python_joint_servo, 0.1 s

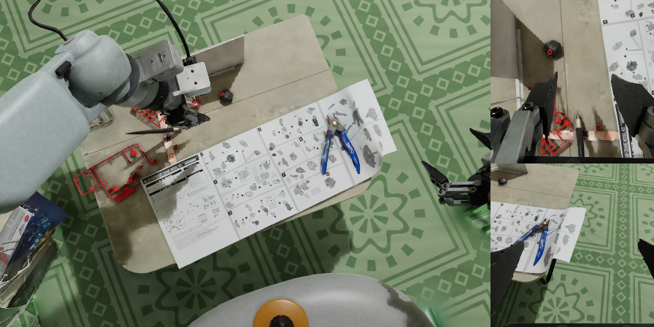R joints -107 80 72 136 12 -35 -46, 302 -327 198, 78 23 -59, 28 -96 0, 92. L joints -27 -58 81 -79 -48 24 44, 509 22 108, -2 -44 -90, -100 3 0, 46. Camera 174 47 1138, 20 -6 -98, -29 -96 0
right.servo_j([-1.869, 1.392, 1.265, 2.377, 0.205, -0.610, -0.800])
right.gripper.move(0.092)
left.servo_j([-0.465, -1.007, 1.407, -1.380, -0.829, 0.424, 0.762])
left.gripper.move(0.046)

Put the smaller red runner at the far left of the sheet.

left.servo_j([-0.539, -1.096, 1.488, -1.111, -0.684, 0.133, 1.065])
left.gripper.move(0.054)
